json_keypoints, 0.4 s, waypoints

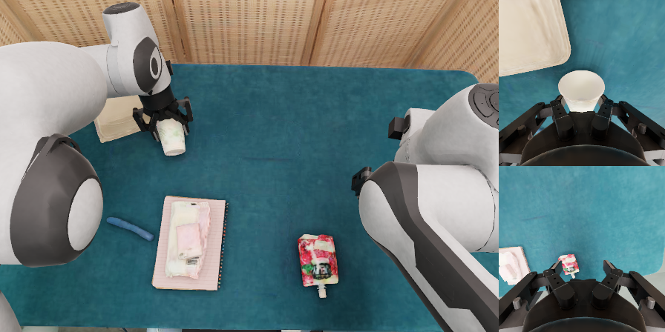R 369 -285 225, 0 0 -100, -16 -99 0, 85. L 578 172 45, -31 -14 -94, 25 -97 6, 64. Camera 172 -29 865, 37 0 -93, 3 -100 1
{"right": {"points": [369.3, -285.1, 344.9, 377.1, -232.8, 225.2, 360.9, -336.2, 224.7]}, "left": {"points": [615.4, 188.2, 158.3, 588.8, 130.9, 48.0, 568.0, 212.3, 42.8]}}

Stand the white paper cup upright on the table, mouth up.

{"right": {"points": [369.5, -285.1, 344.8, 377.1, -232.9, 224.9, 360.9, -336.3, 224.6]}, "left": {"points": [577.5, 206.6, 195.7, 559.7, 137.8, 90.3, 563.7, 219.2, 70.0]}}
